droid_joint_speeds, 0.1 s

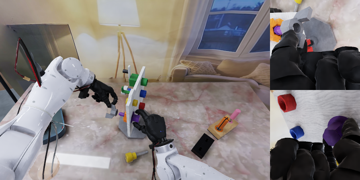R joints -65 -57 14 -78 -28 10 -68, 456 -18 182, 35 93 -14, -83 24 -50, 25, tips -13 -131 179, -13 -171 182, -18 -134 104, -4 -136 98, 14 -135 95. L joints 37 -73 -62 -51 25 -11 -75, 511 89 202, -63 -72 -30, 61 -21 -77, 5, tips 21 146 188, 16 162 176, 1 131 108, 14 131 99, 30 132 94. Camera 91 -13 720, 71 0 -71, 1 -100 0

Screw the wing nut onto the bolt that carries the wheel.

[0.00, 0.00, 0.00, 0.00, 0.00, 0.00, 0.00, 1.00, 0.000, 0.000, 0.000, 0.000, 0.000, 0.000, 0.000, 0.000, 0.000, 0.000, 0.000, 0.000, 0.000, 0.000, 0.000, 0.05, -0.01, 0.02, -0.08, 0.02, 0.07, 0.03, 1.00, 0.000, 0.000, 0.000, 0.000, 0.000, 0.000, 0.000, 0.000, 0.000, 0.000, 0.000, 0.000, 0.000, 0.000, 0.000]
